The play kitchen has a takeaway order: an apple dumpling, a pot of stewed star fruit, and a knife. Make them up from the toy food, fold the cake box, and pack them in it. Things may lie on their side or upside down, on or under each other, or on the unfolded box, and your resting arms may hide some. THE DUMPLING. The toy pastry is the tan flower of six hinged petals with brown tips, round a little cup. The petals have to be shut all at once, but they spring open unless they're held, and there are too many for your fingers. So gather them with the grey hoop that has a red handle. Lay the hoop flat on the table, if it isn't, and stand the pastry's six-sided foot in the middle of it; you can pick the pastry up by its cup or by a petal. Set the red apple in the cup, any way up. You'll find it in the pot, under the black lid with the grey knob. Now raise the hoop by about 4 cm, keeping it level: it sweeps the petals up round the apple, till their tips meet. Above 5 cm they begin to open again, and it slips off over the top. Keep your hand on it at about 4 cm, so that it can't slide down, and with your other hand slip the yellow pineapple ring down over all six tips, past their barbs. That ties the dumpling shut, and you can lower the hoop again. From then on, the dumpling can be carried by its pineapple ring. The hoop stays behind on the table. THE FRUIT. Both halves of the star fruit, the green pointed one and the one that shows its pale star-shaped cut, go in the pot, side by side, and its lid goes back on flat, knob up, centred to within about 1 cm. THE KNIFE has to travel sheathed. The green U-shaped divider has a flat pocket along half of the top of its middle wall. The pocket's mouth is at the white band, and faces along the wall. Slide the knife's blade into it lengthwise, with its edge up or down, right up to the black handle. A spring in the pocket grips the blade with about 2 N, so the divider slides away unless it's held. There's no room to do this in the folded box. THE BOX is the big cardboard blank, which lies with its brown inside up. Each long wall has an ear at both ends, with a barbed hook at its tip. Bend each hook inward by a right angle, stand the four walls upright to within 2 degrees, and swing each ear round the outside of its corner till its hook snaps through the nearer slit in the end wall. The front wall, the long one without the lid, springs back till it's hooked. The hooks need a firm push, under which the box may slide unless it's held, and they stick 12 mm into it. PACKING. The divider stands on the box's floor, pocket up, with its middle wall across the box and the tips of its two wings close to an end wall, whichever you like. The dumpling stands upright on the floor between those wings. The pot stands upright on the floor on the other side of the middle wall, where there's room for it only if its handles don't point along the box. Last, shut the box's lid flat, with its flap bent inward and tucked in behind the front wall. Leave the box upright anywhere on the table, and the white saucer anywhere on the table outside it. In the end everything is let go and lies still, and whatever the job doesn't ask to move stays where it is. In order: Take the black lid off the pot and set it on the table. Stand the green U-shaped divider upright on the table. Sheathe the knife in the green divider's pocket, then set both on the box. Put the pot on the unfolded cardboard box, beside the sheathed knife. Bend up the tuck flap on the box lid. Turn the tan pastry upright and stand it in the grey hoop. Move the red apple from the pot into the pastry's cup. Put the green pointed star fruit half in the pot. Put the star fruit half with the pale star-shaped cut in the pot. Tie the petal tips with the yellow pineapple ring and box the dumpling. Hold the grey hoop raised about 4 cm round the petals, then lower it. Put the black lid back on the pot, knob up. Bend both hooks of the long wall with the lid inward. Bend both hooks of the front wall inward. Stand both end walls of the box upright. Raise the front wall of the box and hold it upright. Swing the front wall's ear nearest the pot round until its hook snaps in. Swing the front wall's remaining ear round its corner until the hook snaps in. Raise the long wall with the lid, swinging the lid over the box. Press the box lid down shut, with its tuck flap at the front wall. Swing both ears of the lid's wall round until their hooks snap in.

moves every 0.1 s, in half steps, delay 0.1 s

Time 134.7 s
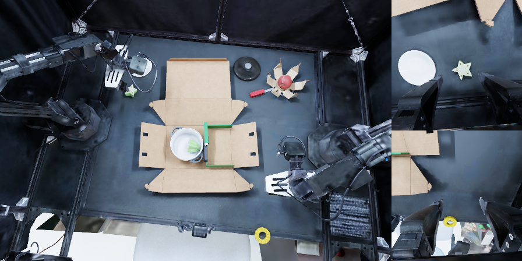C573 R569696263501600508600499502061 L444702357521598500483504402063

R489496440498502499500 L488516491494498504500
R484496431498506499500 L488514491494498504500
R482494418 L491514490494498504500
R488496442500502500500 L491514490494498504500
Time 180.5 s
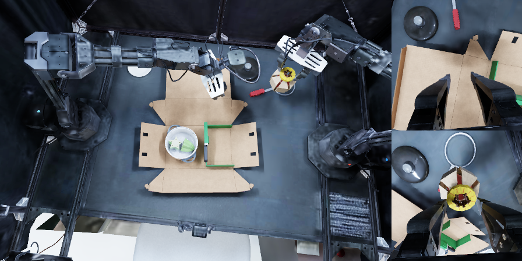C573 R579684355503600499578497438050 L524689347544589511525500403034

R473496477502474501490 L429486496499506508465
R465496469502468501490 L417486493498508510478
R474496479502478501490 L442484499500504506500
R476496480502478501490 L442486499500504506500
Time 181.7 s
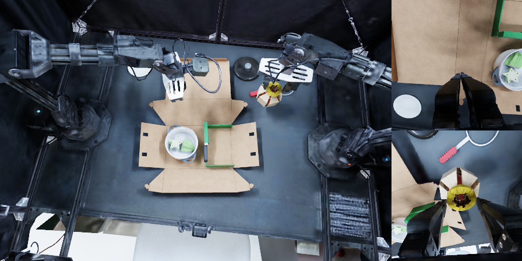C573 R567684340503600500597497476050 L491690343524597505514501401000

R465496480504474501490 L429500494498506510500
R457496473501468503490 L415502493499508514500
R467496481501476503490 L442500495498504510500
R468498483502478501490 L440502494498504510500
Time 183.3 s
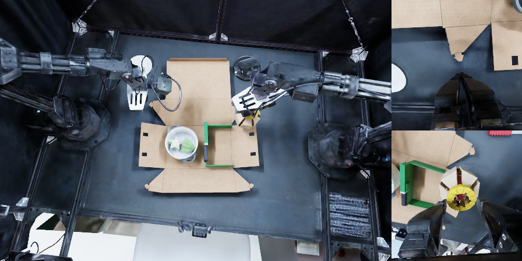C573 R546684320502600501592498539050 L456707339503600499503499400000

R454494463501466503490 L493536502
R447492460501462503490 L491516501
R440492449501454503490 L493508502
R437494446501452503490 L491506501
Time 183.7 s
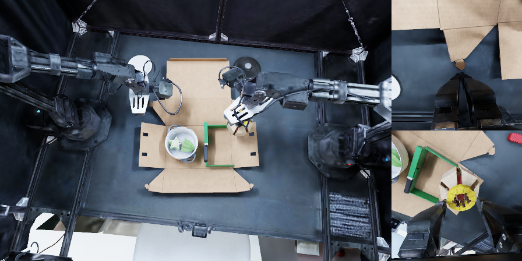C573 R539684313502600501581498558050 L456713339503600499502499400000

R441494447501454503490 L494504500
R446492456500458504490 L492504499
R455492466500468504490 L493504502
R468504477500478504490 L494504500
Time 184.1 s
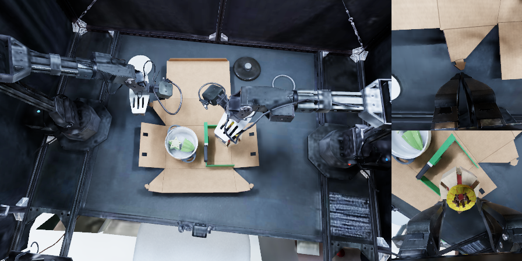C573 R531684305501600501563498577050 L456713339503600499503499400000

R476514484501484503490 L493504502
R481516488501488503490 L493504502
R481514488500488504490 L494504500
R485512490500490504490 L493504502
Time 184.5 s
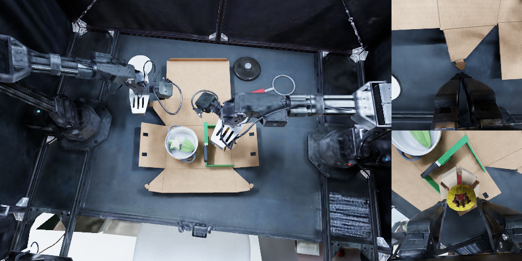C573 R528687302501600501557499582050 L456713339503600499503499400000

R487514490501490503490 L493504502
R490514492501490503490 L493504502
R490516492501490503490 L491504501
R492512493499492502490 L494504500
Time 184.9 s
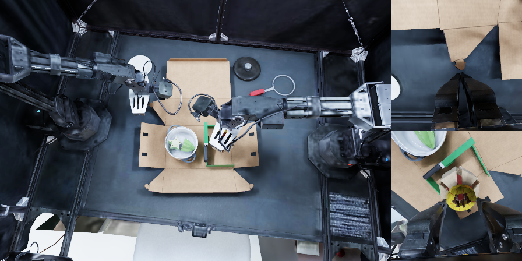C573 R527689301500600501553499585050 L456713339503600499503499400000

R494508493 L493504502
R496502494 L491504501
R495502496 L493504502
R494500498 L493504502
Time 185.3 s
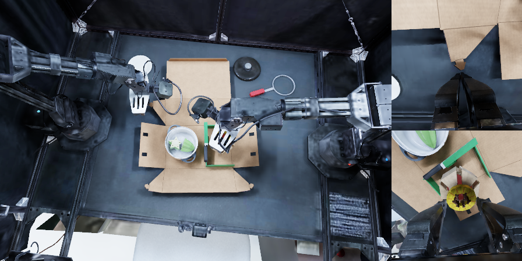C573 R526690301500600501552499586050 L456713339502600499503499400000

R495500496 L491504501
R494500498 L491504501
R495500496 L493504502
R494500498 L493504502
R494498498 L493504502
R495498496 L493504502
R495498496 L493504502
R494498498 L493504502
R495498496 L494504500
R494500498 L494502500
R494498498 L494502500
R494496498 L494504500
R495498496 L496502500
R494498498 L496502500
R494498498 L496502500
R494496498 L496502500
R494498498 L494504500
R494498498 L494502500
R495496496
R495498496
R494498498
R493522495
R495546492
R495554490
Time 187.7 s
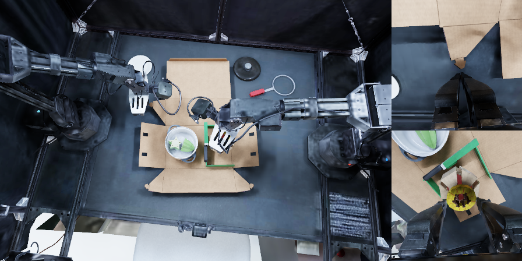C573 R526694301500600501551499586050 L455714339502600499503499400000

R495548492
R497536492
R496528494
R498518495
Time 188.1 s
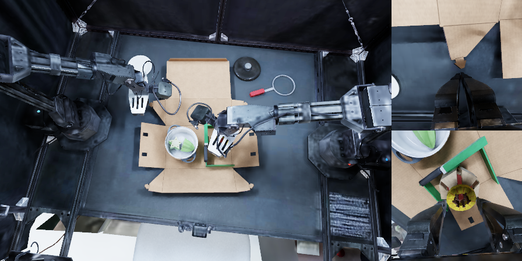C573 R526701300500600501550499586050 L455714339501600499503499400000

R496516494
R498510495
R497504497
hold
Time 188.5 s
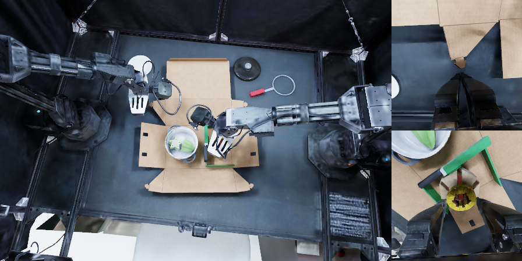C573 R526703300499600501550499586050 L455714339501600499503499400000

hold
R501502498500500500514
R499500497502500501513
R501500498500500500511
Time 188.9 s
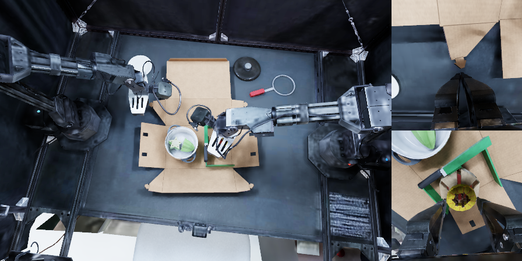C573 R526703300499600501551500586055 L455714339501600499503499400000

hold
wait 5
R506466517502500501500
R509430531503500503500
R514434557503498508500
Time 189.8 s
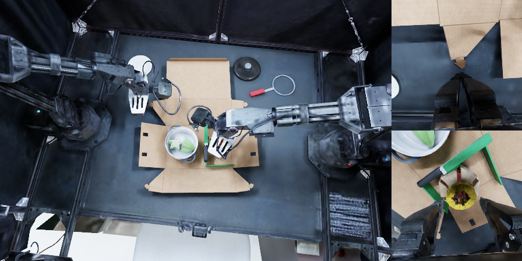C573 R527702300501600501550499587061 L455714339501600499503499400000

R513450576503498514500
R522476586504498512500
R517486562505498510500
R517486560505498508500
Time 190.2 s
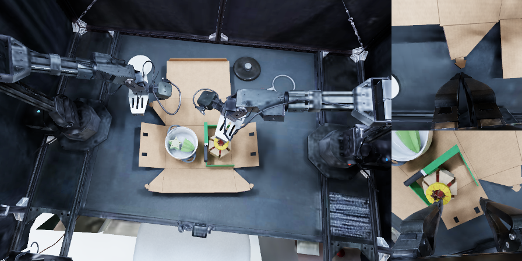C573 R530696313496600503549500587061 L455714339501600499503499400000

R520488566505496510500
R523488578505496510500
R518488565503500510500
R519490561503500510489
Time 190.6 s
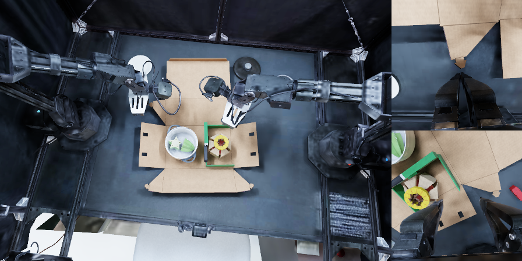C573 R534696323492600504547500588061 L455714339501600499503499400000

R520490564505498510489
R522490577505496510493
R517490560503500508500
R517490560503500510500
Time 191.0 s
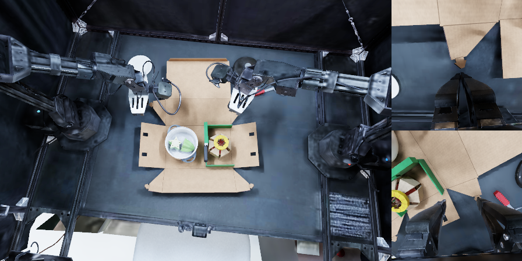C573 R538696334488599506545500589051 L455714339501600499503499400000

R520490566505496510500
R523488580505498510500
R518488563505500510500
R518490558503500510500
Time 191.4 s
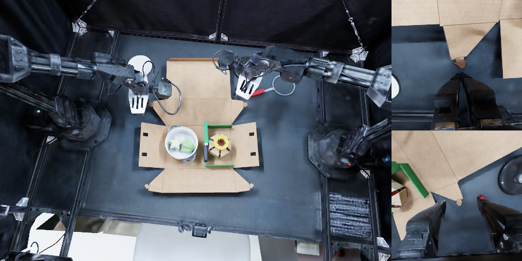C573 R542696347484598507544500590051 L455714339501600499503499400000

R518490563505496510500
R523490578505498510500
R518490563503500508500
R517490562503500508500
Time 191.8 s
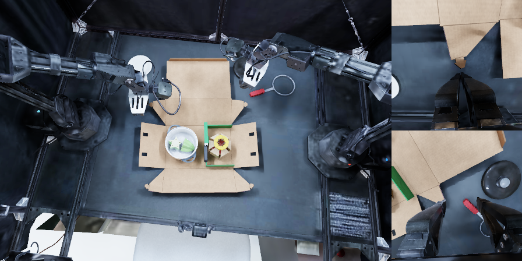C573 R546695357480598508541501591051 L455714339501600499503499400000

R513494567505498510500
R516494581505498510500
R513494567503500508500
R513496565503500508500
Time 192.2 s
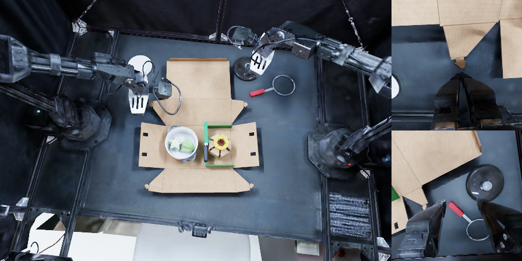C573 R550695367476596510539501592051 L455714339501600499503499400000

R511498571505496510500
R515498579505498510500
R514496568503502510500
R505512543503500508500
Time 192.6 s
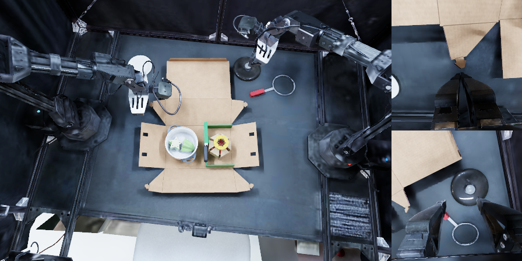C573 R553696378472595511537501593051 L455714339501600499503499400000

R497524525503498508500
R495532513
R499534508
R503528510
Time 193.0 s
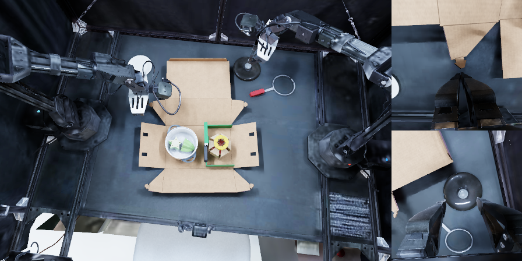C573 R553700382468594512536500593051 L455714339501600499503499400000

R502522507
R502520507
R500522504499500502500
R502520507
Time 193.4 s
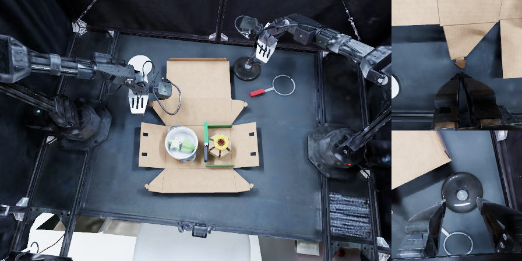C573 R553704383468594512536500593051 L455714339501600499503499400000

R503518508
R500514504
R501508503
R501504503
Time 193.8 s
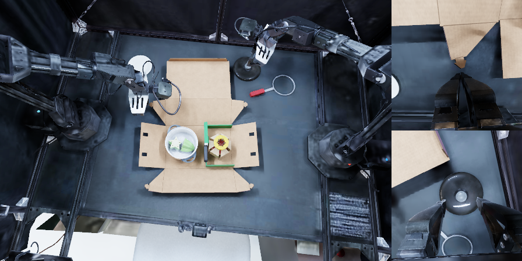C573 R554705383468594512536500593051 L455714339501600499503499400000

hold
hold
hold
R501502503
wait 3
R504532501
R507558503
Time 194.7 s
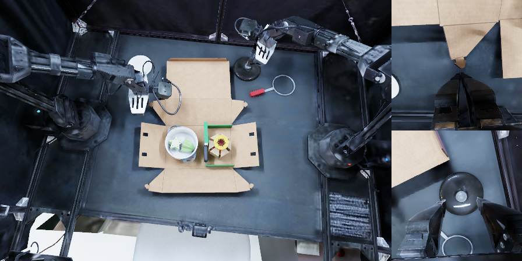C573 R554706383467594512536501593051 L455714339501600499503499400000

R507558503
R506548500
R504540500
R503536497
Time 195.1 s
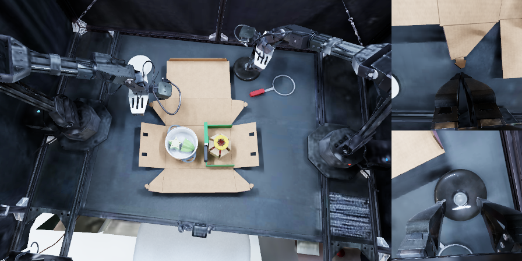C573 R555716384467594512536501593051 L455714339501600499503499400000

R503528497
R504520500
R503516499
R503510499
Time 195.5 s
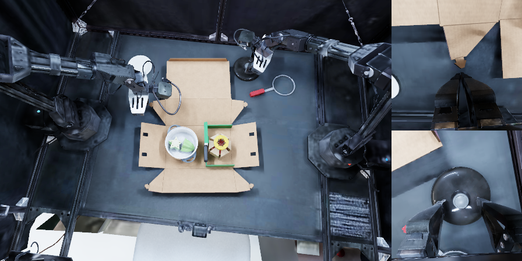C573 R555720384467594512536501593051 L455714339501600499503499400000

R501506498
R501502498499500502460
R501502498499500502460
R503502499500500500463
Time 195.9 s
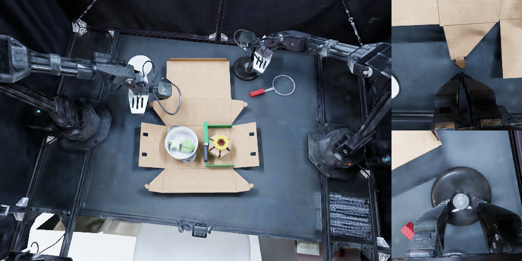C573 R555720384466593512536501593031 L455714339501600499503499400000

R503506497501500498476
R503506497501500498476
R505506498498500499476
R505506498
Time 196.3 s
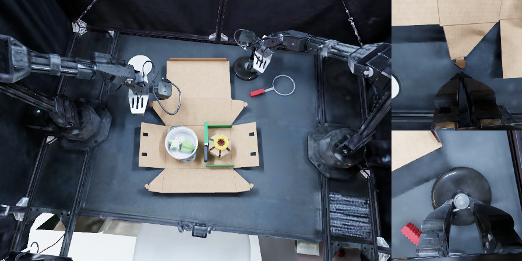C573 R555720384466593512536501593025 L455714339501600499503499400000

R505506498
R503506497
R505506498
R503460497
R505412498
